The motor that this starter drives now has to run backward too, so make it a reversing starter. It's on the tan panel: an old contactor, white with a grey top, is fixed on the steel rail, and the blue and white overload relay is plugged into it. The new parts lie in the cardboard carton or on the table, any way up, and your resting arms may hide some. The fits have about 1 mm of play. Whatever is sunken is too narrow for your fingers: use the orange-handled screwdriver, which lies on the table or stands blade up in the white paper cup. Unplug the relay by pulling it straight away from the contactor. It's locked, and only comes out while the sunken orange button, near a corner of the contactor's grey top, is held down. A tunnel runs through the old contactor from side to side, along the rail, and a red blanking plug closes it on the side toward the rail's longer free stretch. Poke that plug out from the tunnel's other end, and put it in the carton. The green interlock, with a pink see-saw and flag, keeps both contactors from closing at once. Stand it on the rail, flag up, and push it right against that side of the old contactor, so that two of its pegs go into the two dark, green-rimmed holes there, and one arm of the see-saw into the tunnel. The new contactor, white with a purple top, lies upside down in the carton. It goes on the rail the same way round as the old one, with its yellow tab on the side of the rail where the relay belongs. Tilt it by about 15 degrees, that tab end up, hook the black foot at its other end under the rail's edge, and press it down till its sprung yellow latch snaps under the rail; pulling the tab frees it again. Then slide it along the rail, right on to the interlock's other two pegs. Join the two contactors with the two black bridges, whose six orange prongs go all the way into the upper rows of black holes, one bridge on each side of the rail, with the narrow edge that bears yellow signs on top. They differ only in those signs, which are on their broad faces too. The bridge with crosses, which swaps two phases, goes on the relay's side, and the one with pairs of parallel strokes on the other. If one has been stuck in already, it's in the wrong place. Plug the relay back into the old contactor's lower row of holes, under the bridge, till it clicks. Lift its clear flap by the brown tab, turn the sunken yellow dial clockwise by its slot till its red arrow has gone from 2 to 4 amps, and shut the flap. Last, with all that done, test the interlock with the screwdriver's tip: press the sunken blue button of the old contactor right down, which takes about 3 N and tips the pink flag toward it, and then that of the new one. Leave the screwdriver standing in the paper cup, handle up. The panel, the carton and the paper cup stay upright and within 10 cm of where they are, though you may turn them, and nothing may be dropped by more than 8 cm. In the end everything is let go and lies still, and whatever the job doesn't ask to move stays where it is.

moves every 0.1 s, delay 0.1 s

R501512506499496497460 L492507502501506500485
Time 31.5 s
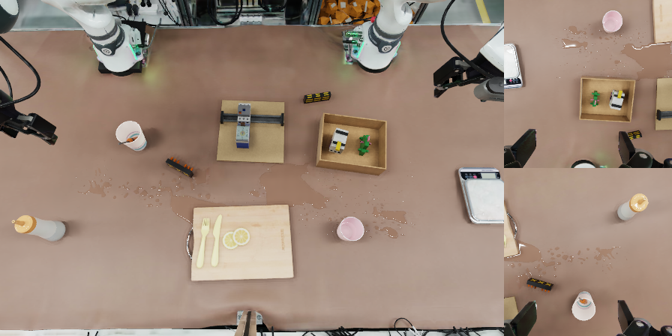C570 R376660325497600499401497516085e362599445 L604644341502600505401501513086e620597452

R501523512498493495460 L484514504502512501485
R502544524496486490460 L469526507504523502486
R502558537494482485470 L457536509505530503500
R500567549492479483485 L447543511506536504500
R498570556490478483495 L443546512506538505500
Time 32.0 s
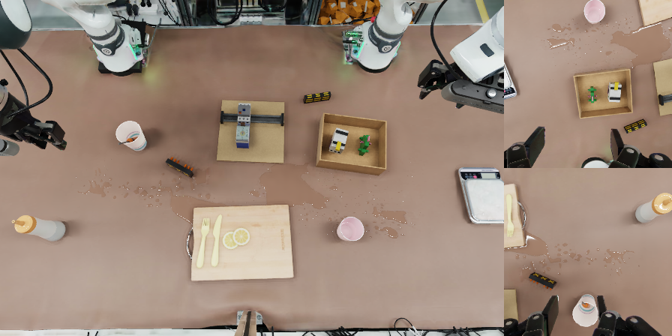C570 R379676329509600497400509499039e361598450 L594652343503599510408499538071e619598451

R499571559488478483500 L443546512507539506500
R501570559486478483500 L444545512507539507500
R502570557485479483500 L445544512507540508500
R503569555484479484500 L445544511507540508500
R504565551484480485500 L445544512506539509500
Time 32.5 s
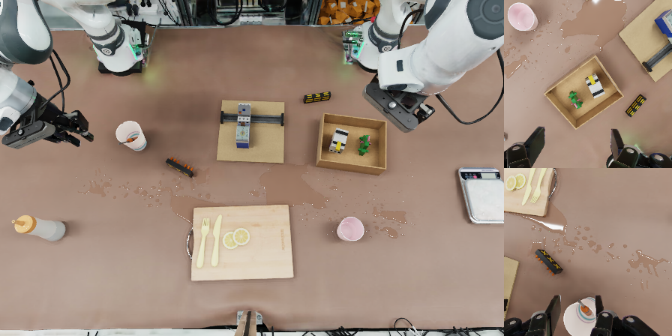C570 R378706347533594490410528468039e359596462 L574670348503598518439488578071e615599446

R505562547483481486500 L444544512507539510500
R504547537486485489500 L444544512507539511500
R503534528488489492500 L444544512507539511500
R503516514492494495500 L444544511507538512500
R503505504495497497500 L443544511507538512500
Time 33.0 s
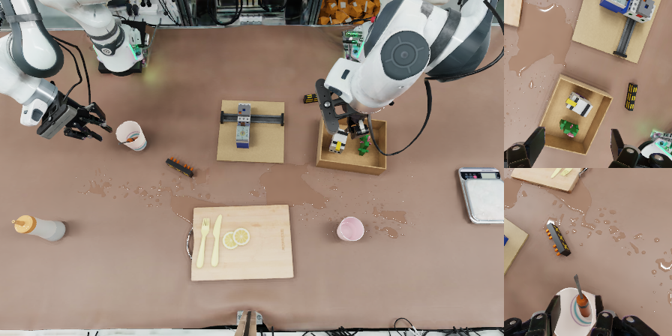C570 R379726362548586485422534447039e356596464 L554687353503597526486475596071e610603438

R503499498496499498500 L442543511507538513500
R502497496497500499500 L441542510507538513500
R502497497 L440541508508538514500
R501498497 L439541507508538515500
R501498498 L439541506508537516500
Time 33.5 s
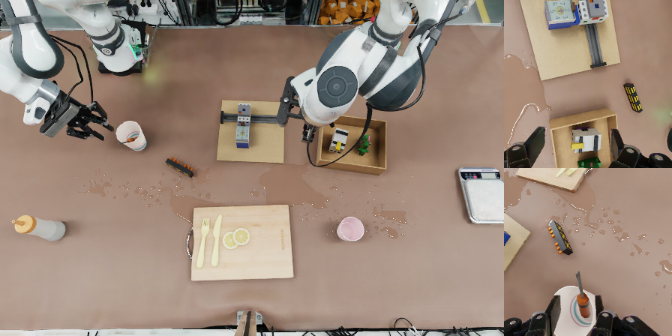C570 R380726362549586483423533445039e356596464 L534704360504594534537467587071e603610428

L439542505508537516500
L440542505507537516500
L440542505507537517500
L440543504506537517500
L441543502505537517500
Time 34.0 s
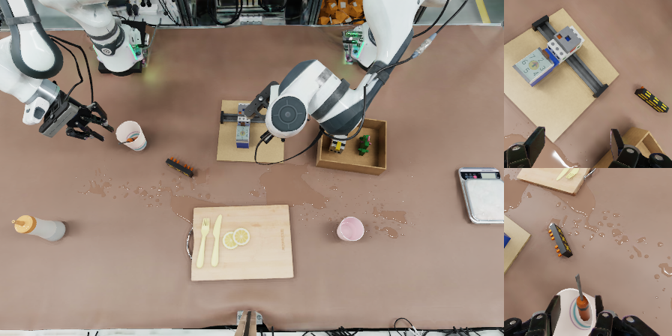C570 R380726361549585482423533445039e356596464 L511722366502590543581473552071e592624415

L441544502505537517500
L440544502505537518500
L442543502506535518500
L445541503506533517500
L456532500505527514500
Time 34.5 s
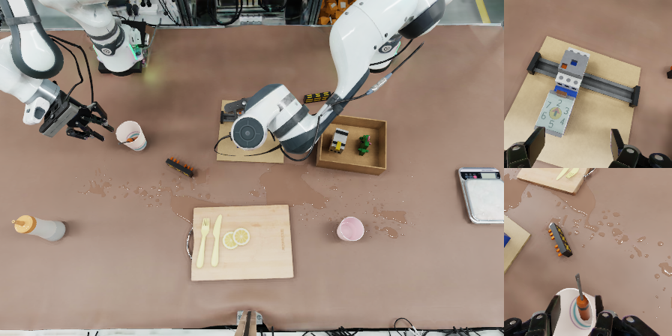C570 R380726361549585483423533445039e356596464 L491739370502587549599492510071e582642407

L466524498504521511500
L479512495502513506500
L490503494500507503500
L496497494499504501500
L500494495499503500500
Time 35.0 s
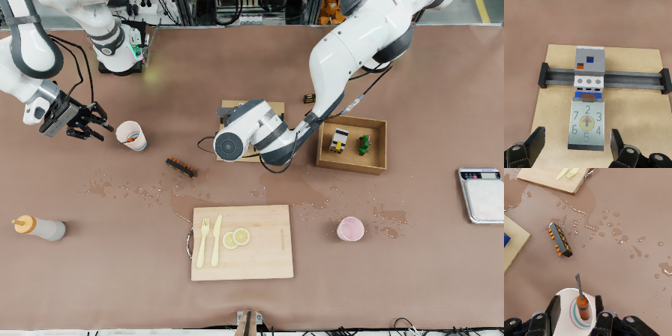C570 R380726361549585483423533445039e356596464 L484745370501586551600500497071e575655405

L501494496499503500500
L501495497499503500500
L500497499
hold
hold
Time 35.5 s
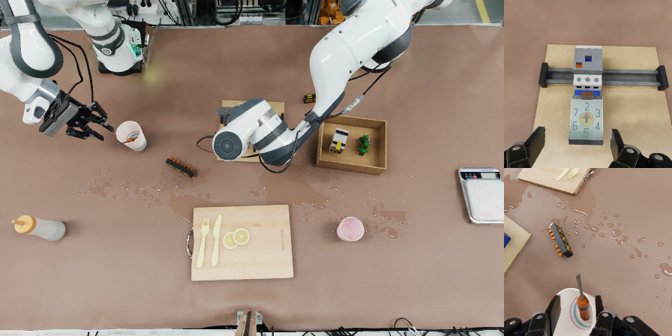C570 R380726361549585482423533445039e356596464 L485743369503586550600500495071e575655405

L499502500
L499502500
hold
hold
hold
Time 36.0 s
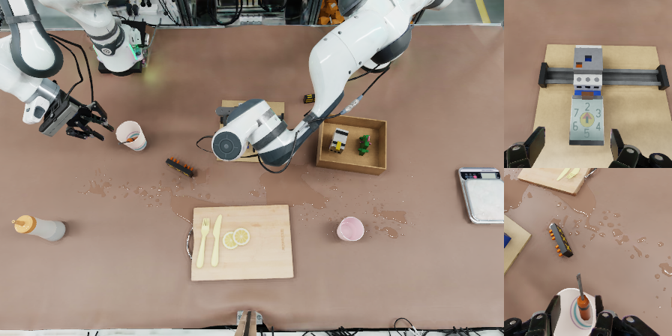C570 R380726361549585482423533445038e356596464 L484744369503586551600500495071e575656405

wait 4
R506509498499500501500 L504507503
R513519496498499501500 L508514506
R516525495 L509521509
R515530495 L509526511500499500500
R512531493501499503500 L509527512
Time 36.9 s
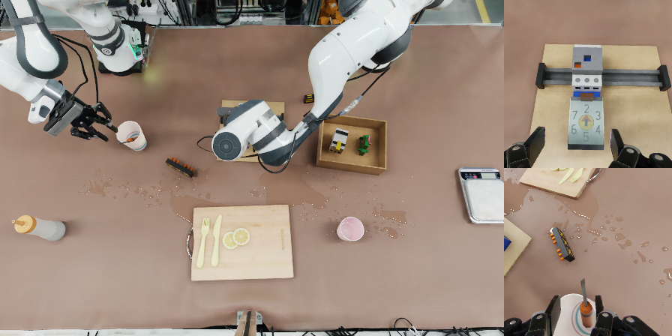C570 R384729361550584479423532444038e357596462 L485749371504586551600499494071e575656405

R509531492501499503500 L508526512
R508528490 L508523512
R509526489 L507521511
R506520488 L507514508
R504515488 L507508504
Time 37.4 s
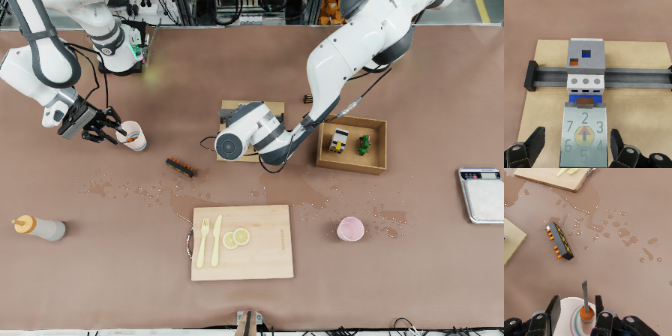C570 R387736362549585479423531444038e359596456 L485756376504586552600499494071e576656404

R502511488 L507503501
R501508488 L507501499
R501507489 L506500499
R501508491 L506500499
R500508494501499500461 L507500501499499500460
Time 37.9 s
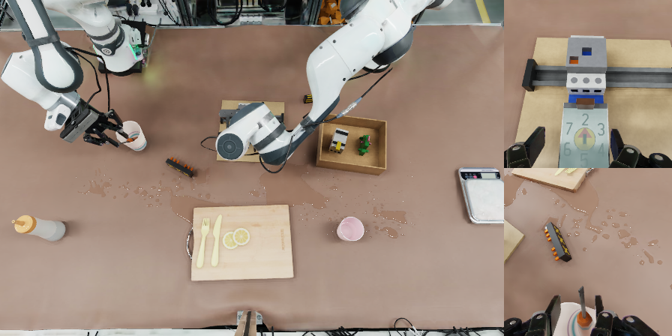C570 R388737359548585480423530444038e360597453 L485757375502586551600500495071e576655404

R500506497501499500461 L508500505500500500460
R499503499501500500462 L507501508500500499460
R500499501500500500478 L504501509501500499460
R500496502500500499492 L501502508501500499460
R499496502500500499494 L501502508502500499460
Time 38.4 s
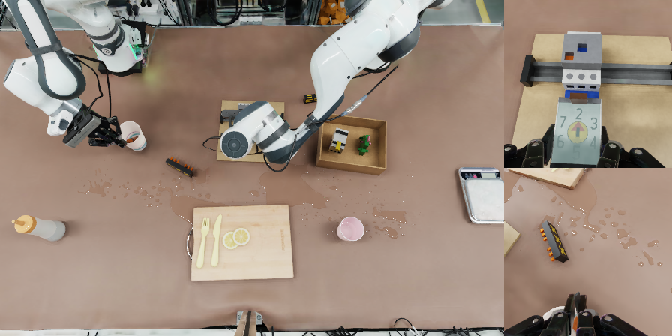C570 R388739358548586481423530443006e361598449 L487756374501587549600501496046e578652404

R499496502500500499494 L501502508502501499460
R499496502500500499494 L501502508
R499496502 L501502508
R499496502 L501502508
R499496502 L501502508
R500496501 L501502508
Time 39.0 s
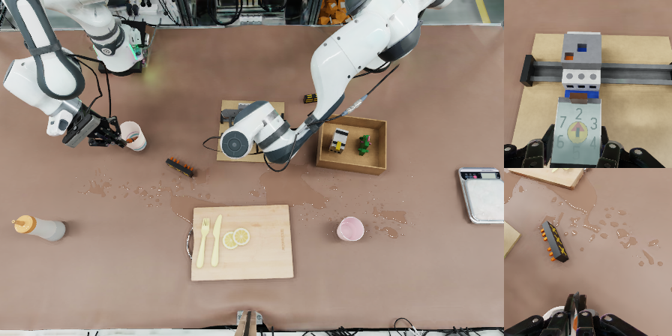C570 R387739358549585481423531444006e361597449 L487756374501587549600501496046e578652404

R500490501 L501502508
R501484502 L501502508
R501473500 L501502508
R501464499 L501502508
R501454497 L501502508
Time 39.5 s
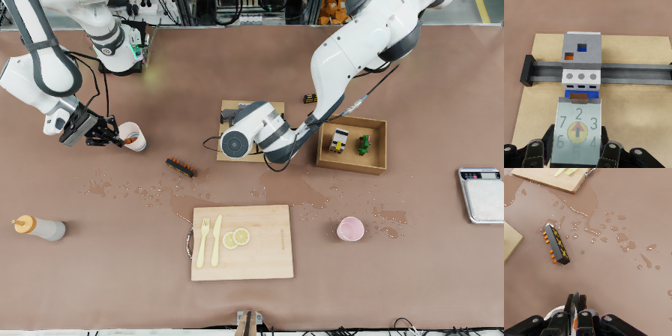C570 R387734357549585481424531443005e359597454 L487756374501587549600501496046e578652404

R501447495 L501502508
R501444493 L501502508
R502444493 L501502508
R502454494 L501502508
R502464496 L501502508
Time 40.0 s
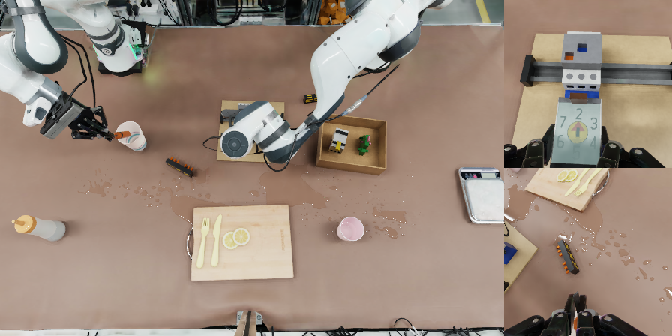C570 R387713354550584480424531442005e356596466 L487756374501587549600501496046e578652404

R502481498 L501502508
R501493500502501502494 L501502508
R501500500503501502494 L501502508
R501502501503501502494 L501502508
R501502501503501502494 L501502508
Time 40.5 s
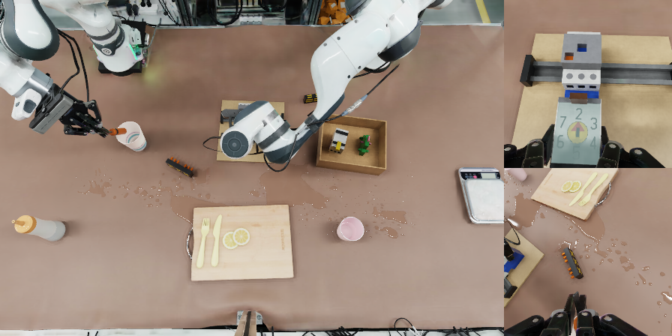C570 R387709353550584479424531442005e356596471 L487756374501587549600501496046e578652404

R501502500503501502494 L501502508
L501502508
L501502508
L501502508
L501502508
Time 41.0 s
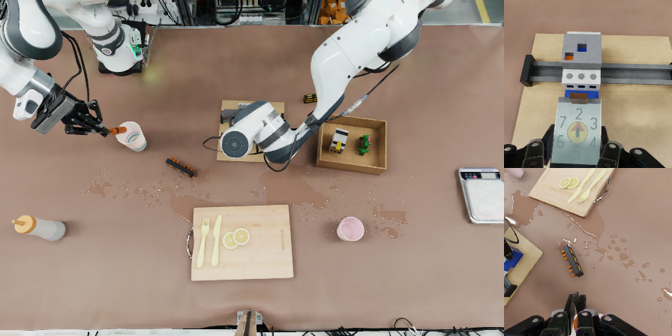C570 R388709354548585480423531444005e356596471 L487756374501587549600501496046e578652404

R499502499 L501502508
R499502499 L501502508
R500502499 L501502508
R500492497500497506494 L501502506
R499482495500494511494 L501501505501500499490
R500480489500489520494 L500501503
R502482485500485526494 L500500501
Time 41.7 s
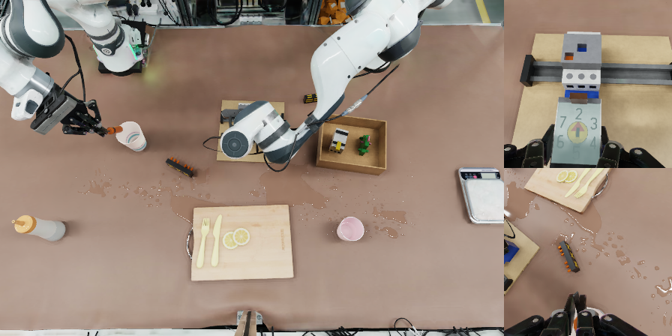C570 R386706353540590484424523440005e357596470 L487756374501587549600501496046e578652404

R503496482502481530494
R503510479504479532494
R502528475507478532494
R502540472509478532494
R503551470512478531494
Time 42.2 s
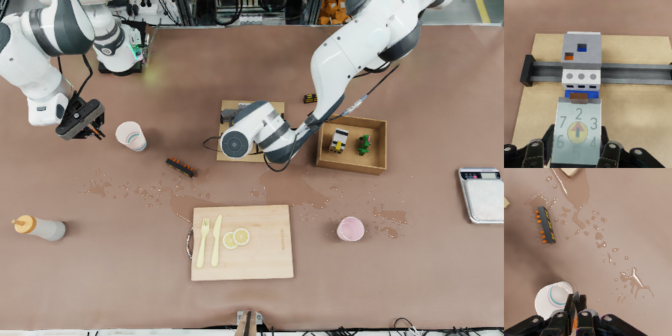C570 R385710348495600494441492420005e363598457 L487756374501587549600501496046e578652404

R504558469514478530494
R506567469517478529494
R508575470518479529494
R510584473518481526494
R511590476518483524494
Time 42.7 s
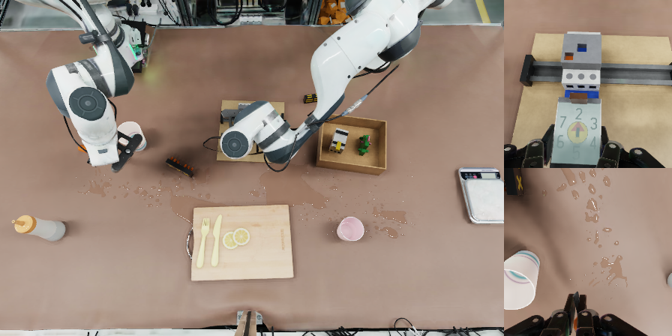C570 R382734340456589507467492406005e370609428 L487756374501587549600500497046e578652404

R511584482515487517494
R509575486511490513494
R507558490507493507494
R505543493504495504494
R505526496502497502494
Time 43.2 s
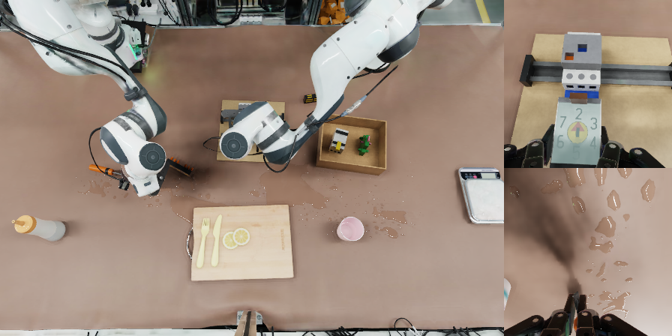C570 R384759336443581513476499403005e378624408 L487756374502587550600500496046e578653404

R506516497
R506511498
R507510500
R507509501
R507508501500497500494
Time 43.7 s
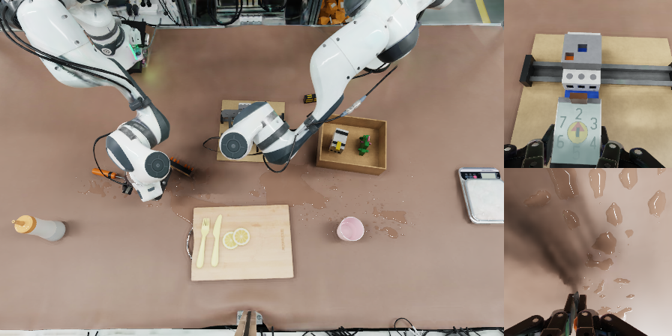C570 R383763336442581514476500403005e379629404 L487756374502587550600500496046e578653404

R507506500500497500494
R507505500500497500494
R506504500
R504503500
R502502500
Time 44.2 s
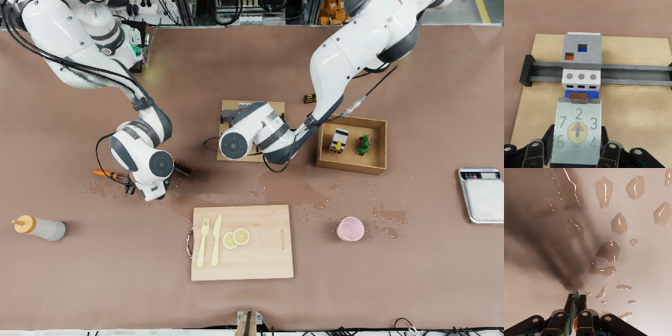C570 R385765336442580512478499402005e380630404 L487756374502587550600500496046e578653404

hold
hold
hold
hold
hold
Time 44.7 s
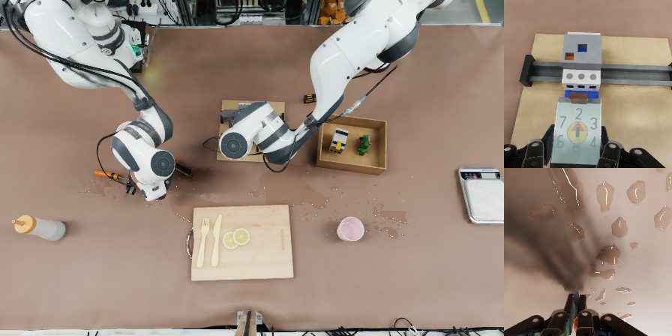C570 R385765335441580512478499402005e381630404 L487756374502587550600500496046e578653404

R500500501501500499540
R500500501500500499540
R500500501500500499540
R500500501500500499532
R500500502500500499521
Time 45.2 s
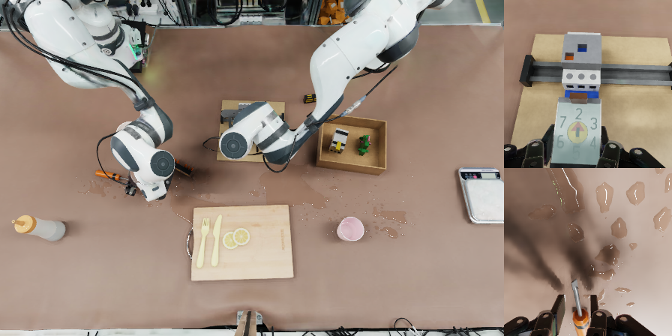C570 R385765335442580512479499402041e381630404 L487756374502587550600500496046e578653404

R500500502500500499509
R500500502
R501499503
R501499503
R501499503
R501499503
R500499503
R500499503
R499487503
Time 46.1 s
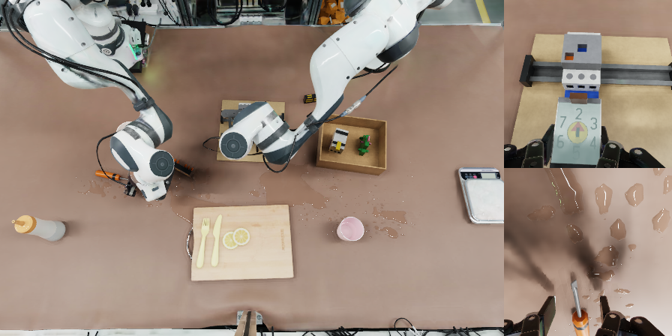C570 R385765335442581512479499402050e380629405 L487756374502587550600500496046e578653404

R499475502
R494468503498500492500
R487464506497501484500
R479471510495501474500
R471478513493501468500
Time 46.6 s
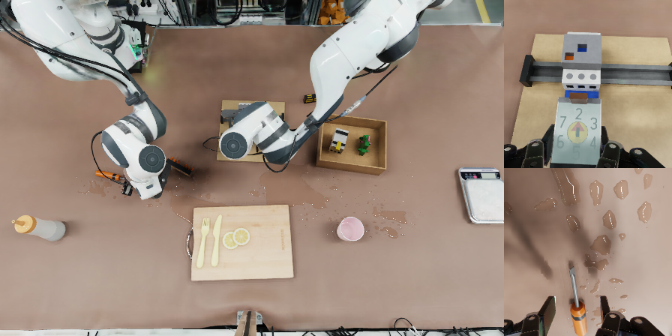C570 R383758333457590508480499402050e372621410 L487756374502587550600500496046e578653404

R468484517492501465500
R468488519491501464500
R471490519491501464500
R474491517491501465500
R475491514491501465500
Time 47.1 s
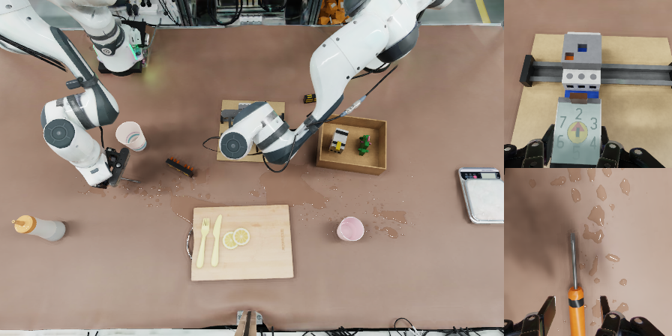C570 R372755338506600498478500402050e354610422 L487756374502587550600500496046e578653404

R476491511491501466500
R478491508491501467500
R479492505491501468500
R486494502493500473500
R495497499495500478500
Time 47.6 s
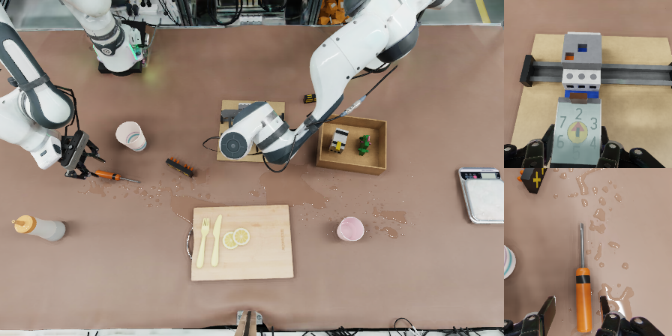C570 R361752342541591488477498403050e340608428 L487756374502587550600500496046e578653404

R505499494497500485500
R513499490499500490500
R516497488499500493500
R515495487499500494500
R512495486499500495500
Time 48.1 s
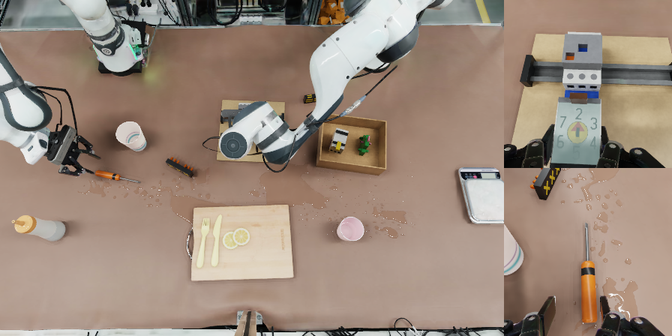C570 R360753344549586487477498403050e332610430 L487756374502587550600500496046e578653404

R509496487499500495500
R507497489500500496500
R505499491500500497500
R504501495
R502502498
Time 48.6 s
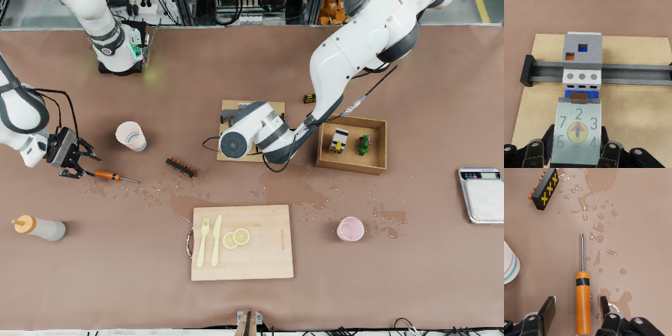C570 R362752341553584486477498403050e332610429 L487756374502587550600500496046e578653404

R500502501
R498501502
R497500502
R497500502
R498499501
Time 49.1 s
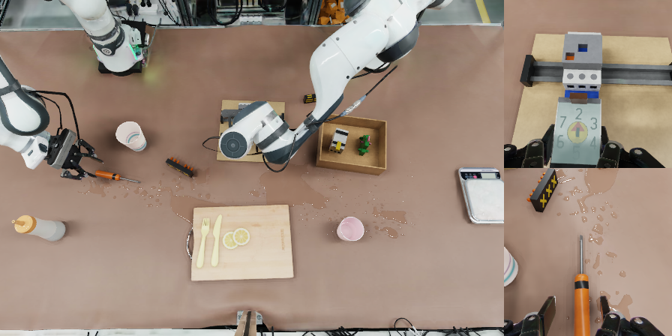C570 R362753341553584486477499403050e331611428 L487756374502587550600500496046e578653404

R498499501
R499499501
R499499501
R499499501
R499499501
R499509500
R499520500
R500525499500499501500
R502530499
R503531499
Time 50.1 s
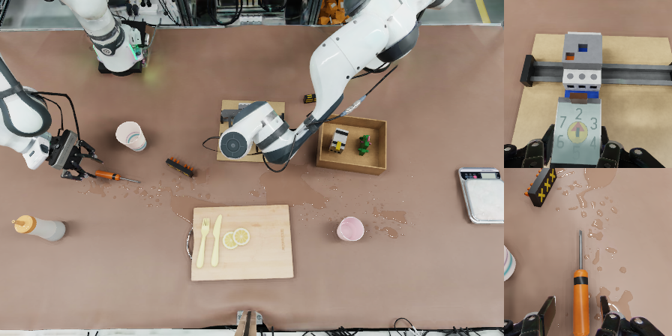C570 R362756341552585487477498403050e330613426 L487756374502587550600500496046e578653404

R502530498
R501528496
R500527495
R500521495
R501515496
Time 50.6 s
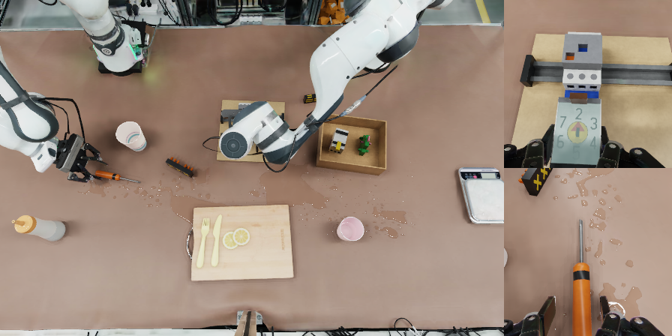C570 R362764341552584487477499403050e327617422 L487756374502587550600500496046e578653404

R501510496
R501508497
R501507497
R501507498
R501507498500499500460
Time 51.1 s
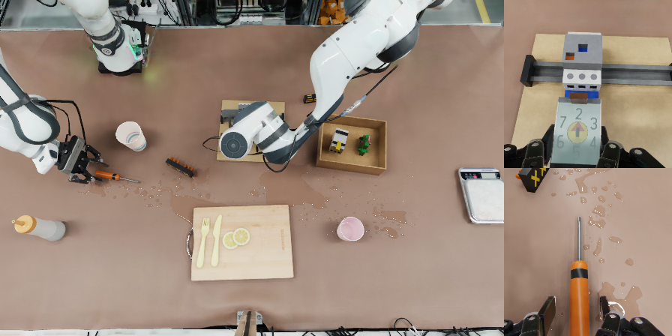C570 R362765341552584487478498402050e326618421 L487756374502587550600500496046e578653404

R502505498500500499460
R501503498500501499460
R501501499501501499466
R500499500501501500478
R500499501500501500478
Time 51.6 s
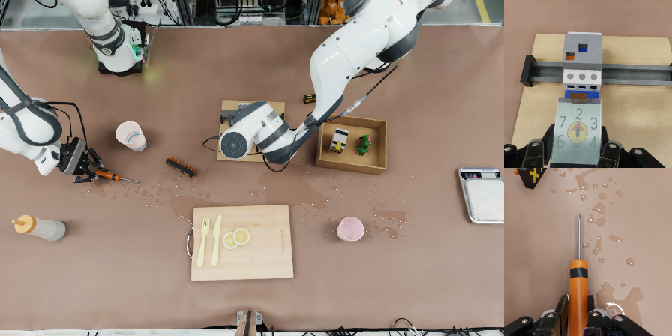C570 R362766340552584487479498402022e324620420 L487756374502587550600500496046e578653404

R500499501500500500478
hold
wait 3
R500486501
R501474501
R501465501
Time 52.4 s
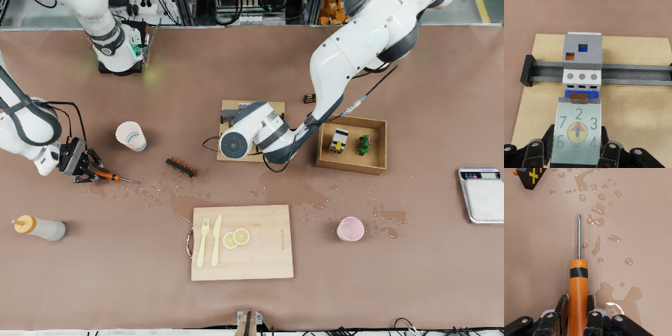C570 R363765339553584486478498402022e325619422 L487756374502587550600500496046e578653404

R499458504
R497465506
R497474508
R499484510
R501490512
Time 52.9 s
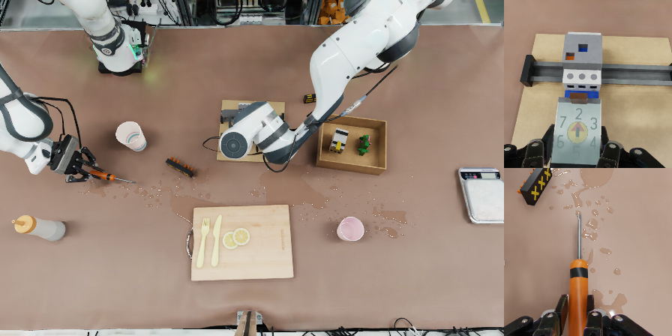C570 R362757338553584486479497402022e327615425 L487756374502587550600500496046e578653404

R501493512
R500493510
R499492506
R499493502
R499495500
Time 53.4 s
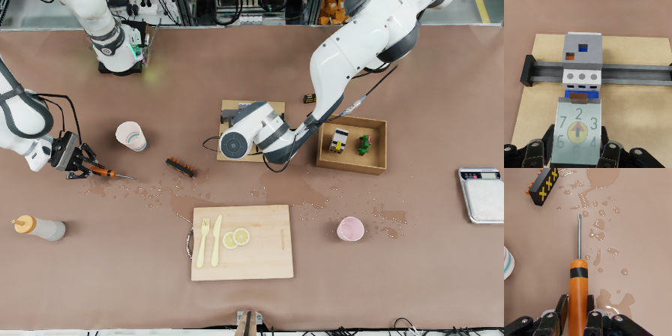C570 R362755341552584487479498402022e329613427 L487756374502587550600500496046e578653404

R500498499
R501501498
R502503498
R502503498
R502503497
R501503497
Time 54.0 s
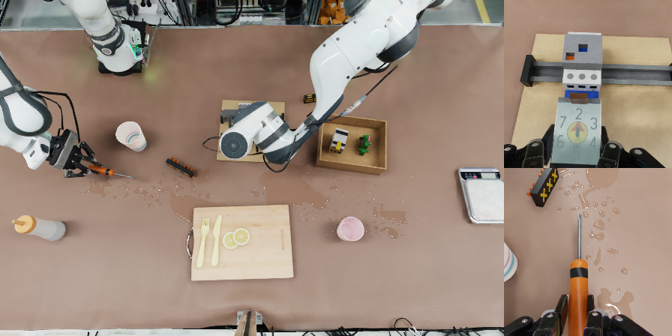C570 R362754341552585487479498402022e331612428 L487756374502587550600500496046e578653404

R501503497
R500503497
R499503497
R499503497
R500502497
R500502497
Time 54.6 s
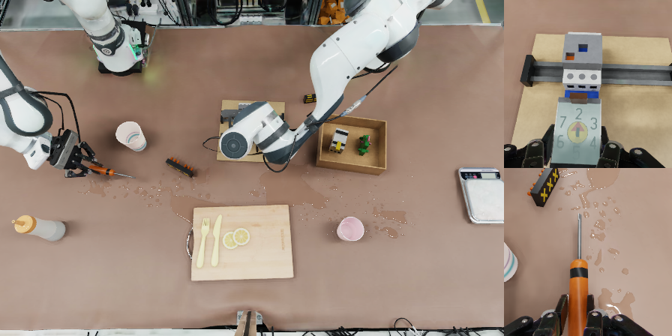C570 R362755341552585488479499402022e330612427 L487756374502587550600500496046e578653404

R500501496
R500501496
R499500496
R500500497
hold
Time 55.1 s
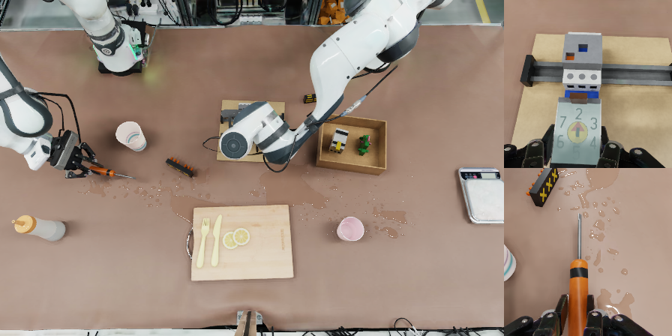C570 R362755340552584487479498402022e330612427 L487756374502587550600500496046e578653404

hold
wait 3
R503487503501500500490
R506475506
R519457516504499500490
R531441526506498500490
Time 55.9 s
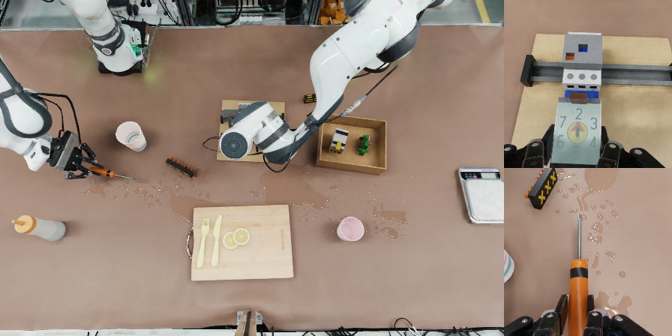C570 R365753340554583487479499402022e333610429 L487756374502587550600500496046e578653404

R544437540508497502490
R550441553509497504490
R555456566510497506490
R555470572511498507490
R554483573512498508490
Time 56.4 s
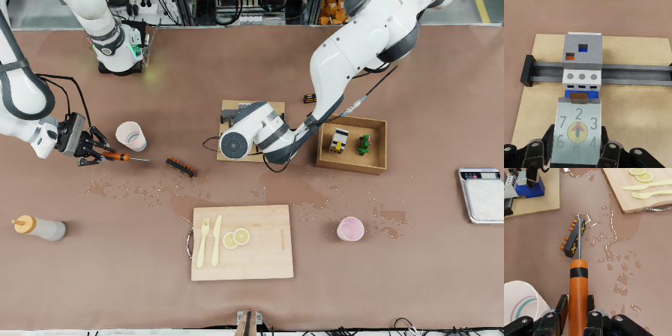C570 R391731353559580498487508401022e354601442 L487756374502587550600500496046e578653404

R554490571511499508490
R555497568511499507490
R555502566510499507490
R554509564510499507490
R554513562510499506490
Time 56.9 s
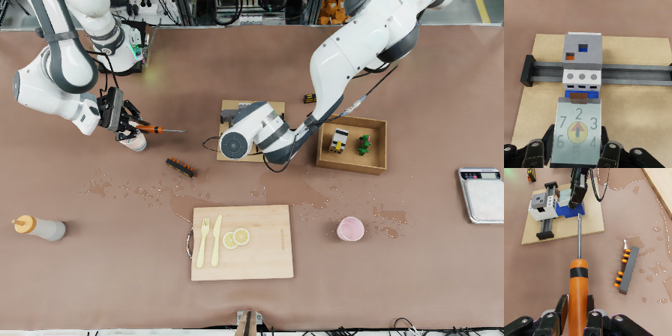C570 R418730374558581511493518402022e372598455 L487756374502587550600500496046e578653404

R553521560510499505490
R551527557509500505490
R542535548508500505490
R537540542508500503490
R530542533509501501490
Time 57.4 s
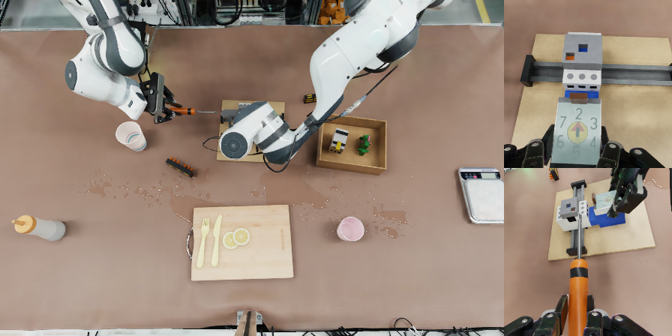C570 R436737391553583518496524403022e374599454 L487756374502587550600500496046e578653404

R526542526509502498490
R519541519509501497490
R514541516509500497490
R514531511508500498490
R517520505506501499490
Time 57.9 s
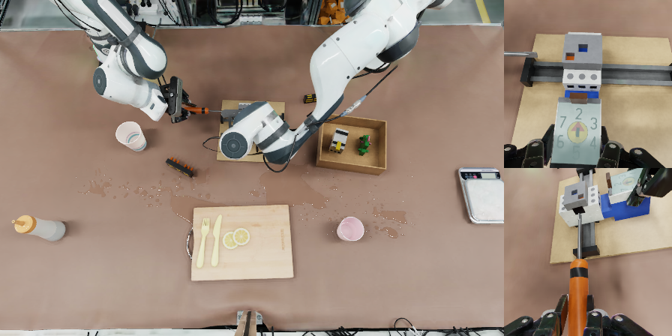C570 R444752398555580524497531405022e363604433 L487756374502587550600500496046e578653404

R514509501504501500490
R509503499
R503500499
R498500500500499503490
R497500501500499503490
